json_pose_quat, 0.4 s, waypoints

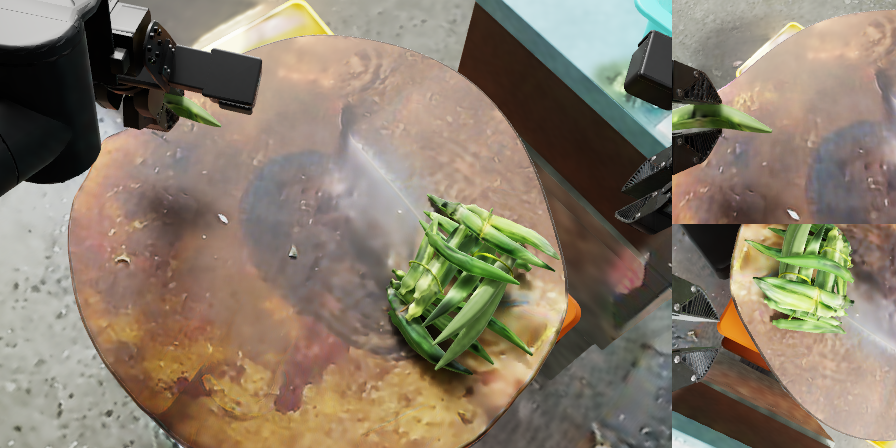R 401 -348 273, 15 22 -97, 82 -57 0, 25. L 635 92 235, 32 -9 -94, -86 40 -33, 23. Camera 148 11 957, 39 -9 -92, -21 -98 0
{"right": {"position": [0.401, -0.348, 0.273], "rotation": [0.062, -0.877, -0.462, -0.116], "gripper": 0.025}, "left": {"position": [0.635, 0.092, 0.235], "rotation": [0.111, -0.534, 0.828, -0.128], "gripper": 0.023}}

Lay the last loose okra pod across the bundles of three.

{"right": {"rotation": [0.062, -0.876, -0.463, -0.117], "gripper": 0.026}, "left": {"position": [0.516, -0.015, 0.245], "rotation": [0.108, -0.496, 0.837, -0.207], "gripper": 0.017}}
